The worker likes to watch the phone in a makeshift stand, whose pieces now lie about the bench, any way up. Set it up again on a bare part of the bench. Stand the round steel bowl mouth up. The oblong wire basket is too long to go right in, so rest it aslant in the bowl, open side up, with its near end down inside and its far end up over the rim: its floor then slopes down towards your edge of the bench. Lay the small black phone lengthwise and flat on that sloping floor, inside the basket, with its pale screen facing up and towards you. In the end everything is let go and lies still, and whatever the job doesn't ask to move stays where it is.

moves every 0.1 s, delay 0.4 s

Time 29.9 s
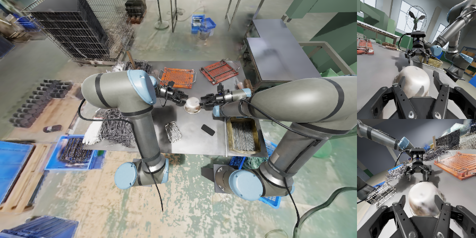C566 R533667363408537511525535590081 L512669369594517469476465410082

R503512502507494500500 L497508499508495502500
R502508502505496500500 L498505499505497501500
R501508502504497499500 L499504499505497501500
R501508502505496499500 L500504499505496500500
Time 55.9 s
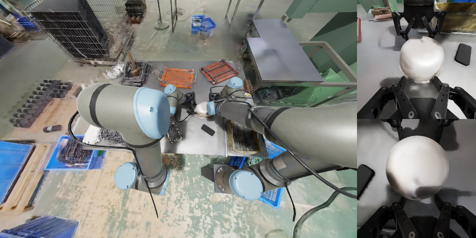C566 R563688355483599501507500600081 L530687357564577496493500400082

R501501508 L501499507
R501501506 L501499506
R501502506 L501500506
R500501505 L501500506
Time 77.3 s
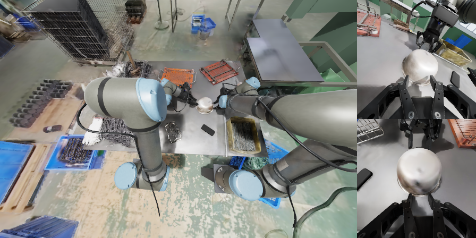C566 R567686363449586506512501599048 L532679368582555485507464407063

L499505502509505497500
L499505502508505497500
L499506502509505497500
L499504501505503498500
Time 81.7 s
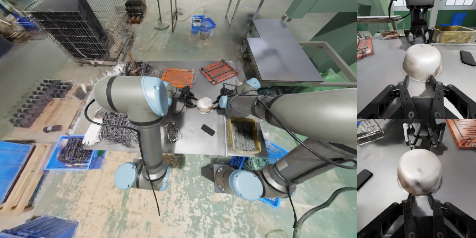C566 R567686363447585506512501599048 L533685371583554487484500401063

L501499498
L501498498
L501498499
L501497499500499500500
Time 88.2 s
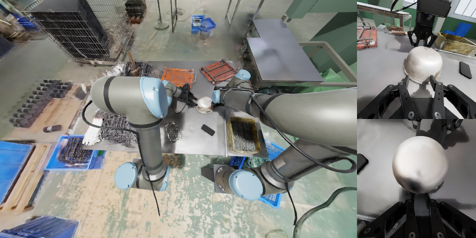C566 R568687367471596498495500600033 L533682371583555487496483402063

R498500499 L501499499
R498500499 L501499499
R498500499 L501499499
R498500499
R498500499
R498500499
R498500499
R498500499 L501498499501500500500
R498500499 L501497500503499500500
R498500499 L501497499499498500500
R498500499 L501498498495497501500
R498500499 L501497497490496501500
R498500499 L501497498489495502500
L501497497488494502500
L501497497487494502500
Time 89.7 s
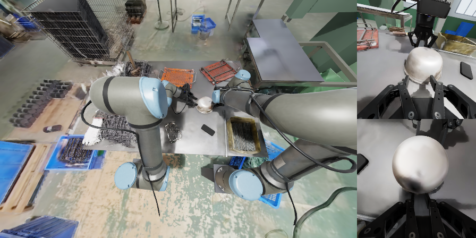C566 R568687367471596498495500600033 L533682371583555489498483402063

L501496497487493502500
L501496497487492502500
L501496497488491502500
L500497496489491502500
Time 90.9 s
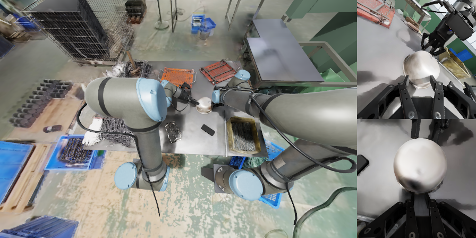C566 R568687367471596498495500600033 L533679368583555489527443422063

L499499498495494501500
L499499498496496500500
hold
hold
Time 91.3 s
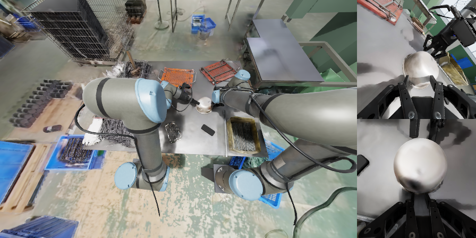C566 R568687367471596498495500600033 L533678367583555492535437430063

hold
hold
R502499499500502500500 L495498501498500501495
R504497497500505500500 L491497501496501501495
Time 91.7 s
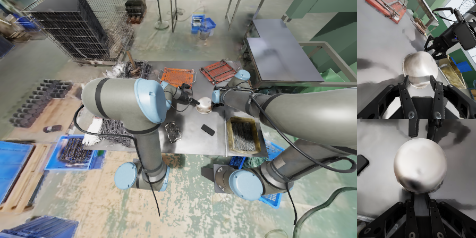C566 R568687367471596498495500600033 L533678367583555493537434435063

R504496495500508500500 L489497503494502502488
R503496494500509500500 L491498504493502502492
R501497493500511500500 L493499505491502502485
R501498492500512500500 L494500506489503502492
R500498491500514500500 L495502507488503502486
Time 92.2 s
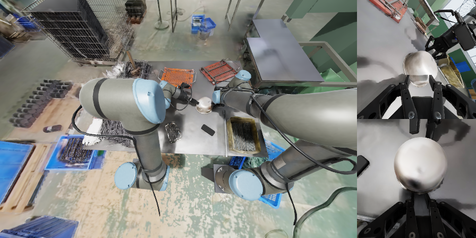C566 R569686366471596499498501600033 L531677367583555490538432437058

R499498490501514500500 L496503508488504503493
R498498490501514500500 L498504508488503503485
R498499490501514500500 L499504509487504503492
R497499491500514500500 L501505508487503502491
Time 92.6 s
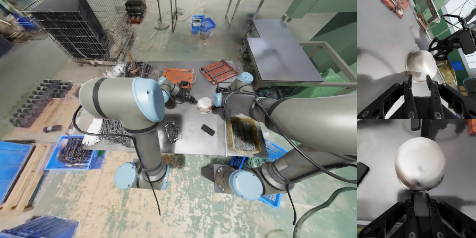C566 R570685363471596503512501599033 L528677369581555481537426444043

R496499491500513500500 L502505508488504502500
R496499494500509500500 L502505505492502502500
R496500495500508500500 L503504504493502502500
R496500496500508500500 L503504503493502502500
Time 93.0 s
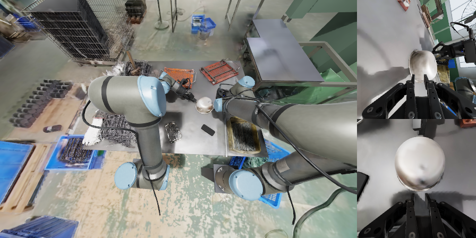C566 R569685359472596508530501595033 L527677372579554469538419455029

R496500495500508500500 L504504505492502501500
R496500496501506500500 L504505503493502501500
R496500497501506500500 L504505502494502501500
R496500498500506500500 L505505502495502501500
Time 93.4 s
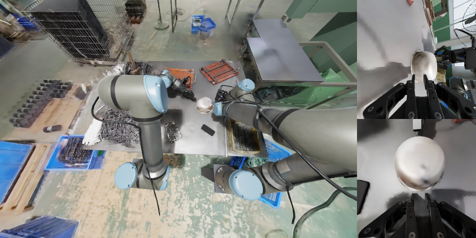C566 R568685356474596511542501591033 L528678374576552461538415463027

R497500498500505500500 L504504501496501501500
R497501499 L504504500497501501500
R497501499501502500500 L503503499
R497500501 L503504499498501500500
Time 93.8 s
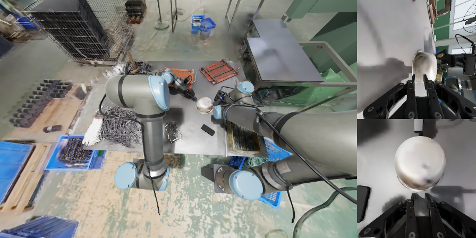C566 R567685355475596514550501587033 L529679376575549455538413469027

R498501500500502500500 L503504498
R498500501 L504504498498500500500
R498501500 L504503498
R498501500500501500500 L503504499498500501500
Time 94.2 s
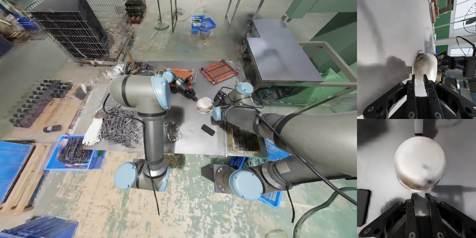C566 R567686354475596515553500585033 L530680376574548453539412471027

R498501500 L503503499
R498501500 L502503499
R497501501 L502502498
R497501501 L502503498
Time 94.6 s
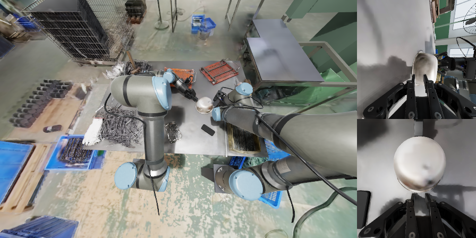C566 R566686354476596515555500584033 L531681376574547452539412473027

R497501502 L502503498
R497501502 L502502498
R497501503 L502502498
R498501502 L502502498
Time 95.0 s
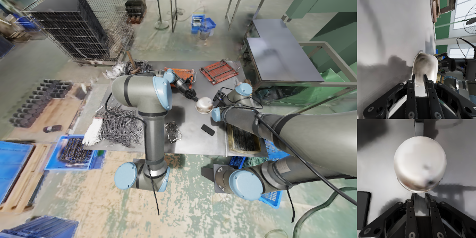C566 R566686354476596515555500583033 L532681376574547452539412473027

R498500502 L501501498
R498500502 L501501498
R498500502 L501501498
hold
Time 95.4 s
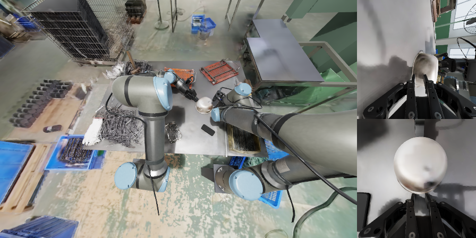C566 R565687354476596515555501583033 L533682376574547451539412473027

hold
hold
hold
hold
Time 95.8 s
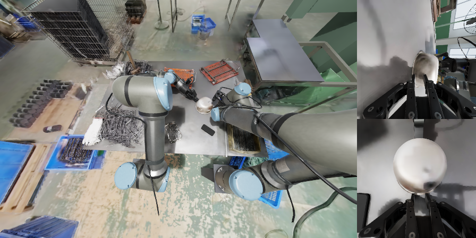C566 R565686355476596516555500583033 L533682375574547451539412473027

L501500499
L502500499
L502498499
L502497498
L502496498
L503495498
L503495498
L503494498
L502496498
L502498498
L502499499
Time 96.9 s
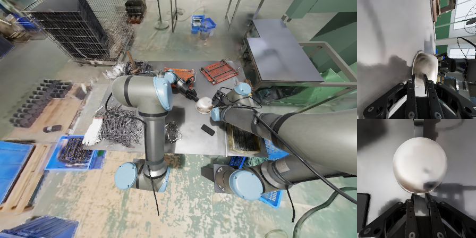C566 R565687355476596516555500583033 L533681375574547452539412473027

L502499499
L502499499
L501499498
L501499498
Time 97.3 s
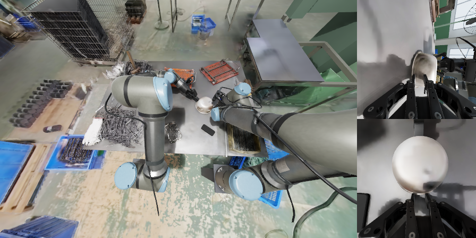C566 R565687355476596516555500583033 L534680375574547452539412473027

L501499498
L501500499
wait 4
L502500499499501500521
L502500498499501500521
L502501498499501500521
L501501498500500500508
hold
hold
hold
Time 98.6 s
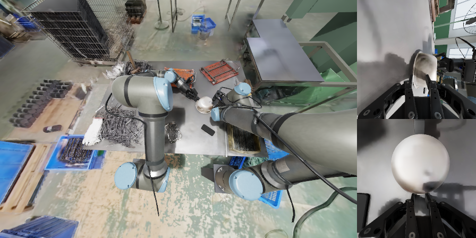C566 R565687355476596515555500583033 L534679375573547451539412474044

hold
hold
L502500498499500499500
L502499498498500498500
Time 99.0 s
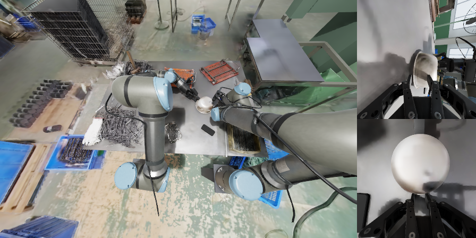C566 R565687355476596515555500583033 L534679375573547451539412474048

L502499498498500498500
L502500498498500498500
L501501498
L502501498499500498500
L501501498499501498500
L502500498498501498500
L502500498
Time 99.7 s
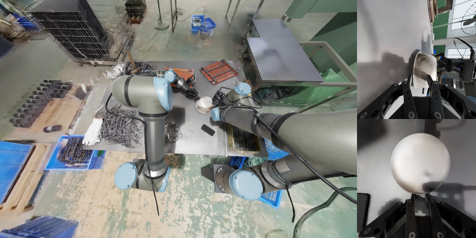C566 R565687355476596515555500583033 L534679374575544450537410475048

L502500498498500498500
L502500498
L501501498
L501502499
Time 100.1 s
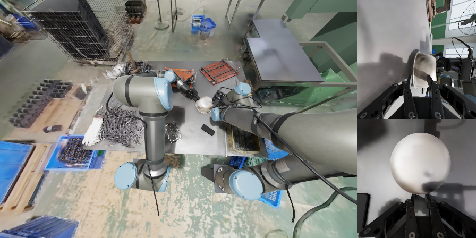C566 R565687355476596515555500583033 L535678374575542450535409476048

L501502499
L501502499
L501501498
L501501498
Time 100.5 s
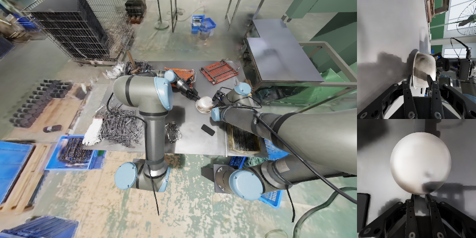C566 R565687355476596515555500583033 L535678374576540449533408477048

L501501498
L501501498
L501501498
L501501498
L501501498
L501501498
L501501498
L501501498
L501500498499500499500
L502499498498500498500
L502499498
L502500498
L501500498499500499500
L502500498498500498500
L502499498
L502500498498501498500
L502500498
